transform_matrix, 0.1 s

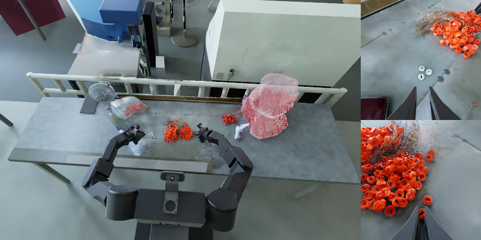R 591 -117 13, 46 65 -61, 81 -58 -1, 8. L 529 257 67, 59 -60 -55, -71 -70 0, 16. Camera -156 -38 1316, 55 3 -84, 7 -100 1
right matrix: 0.359 0.814 0.458 0.591 0.490 -0.581 0.649 -0.117 0.794 -0.009 -0.607 0.013; gripper: 0.008
left matrix: 0.388 -0.711 0.586 0.529 -0.388 -0.703 -0.596 0.257 0.836 0.004 -0.549 0.067; gripper: 0.016

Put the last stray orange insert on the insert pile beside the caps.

right matrix: 0.356 0.814 0.460 0.592 0.496 -0.582 0.645 -0.117 0.792 -0.001 -0.610 0.013; gripper: 0.022
left matrix: 0.388 -0.712 0.585 0.528 -0.388 -0.702 -0.597 0.257 0.836 0.004 -0.549 0.066; gripper: 0.017
